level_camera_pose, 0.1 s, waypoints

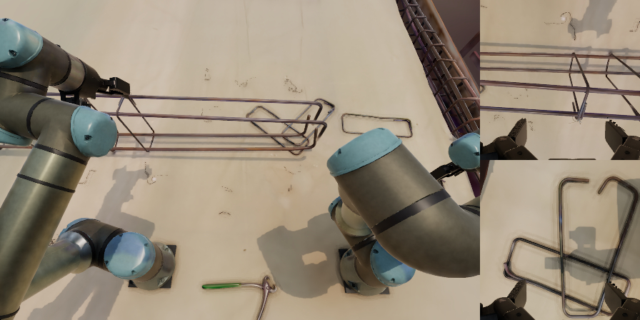R 641 801 380, 1 100 2, -95 2 -32, 88. L -363 539 512, 2 88 48, -100 2 0, 87. Camera 956, -2 87 49, 100 2 0
R660700345501600502405502468088 L409635378502588548400502500087

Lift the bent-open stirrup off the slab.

R661704342500600500406500466088
